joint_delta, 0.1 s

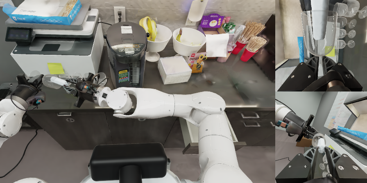R joints -13 -71 0 -103 57 11 -17, 436 264 252, 44 90 -9, 84 -37 39, 13. L joints 3 17 8 -123 3 10 -3, 477 384 244, 97 -12 -22, -23 0 -97, 7. Camera -5 1 756, 61 -6 -79, -5 -100 4

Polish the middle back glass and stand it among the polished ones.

R579497418500336518506487 L500500500500500500500493
